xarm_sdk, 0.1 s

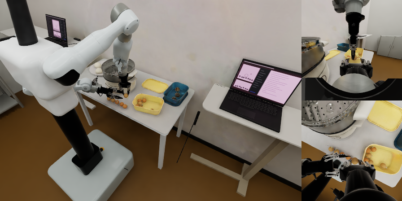R 404 -147 120, 0 1 -100, 51 -86 -1, 36. L 382 -127 118, 50 -81 -31, -85 -53 1, 61. Camera -252 -836 913, 61 42 -68, 57 -82 0
right.set_servo_cartesian([404.0, -146.6, 120.2, -179.3, -0.2, 30.6])
right.set_gripper_position(339)
left.set_servo_cartesian([381.8, -127.1, 118.0, 178.5, -72.0, -56.8])
left.set_gripper_position(583)

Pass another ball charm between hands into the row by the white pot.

right.set_servo_cartesian([400.1, -141.2, 122.2, -179.8, 0.0, 31.7])
right.set_gripper_position(229)
left.set_servo_cartesian([386.2, -130.3, 119.0, 180.0, -72.1, -58.3])
left.set_gripper_position(594)
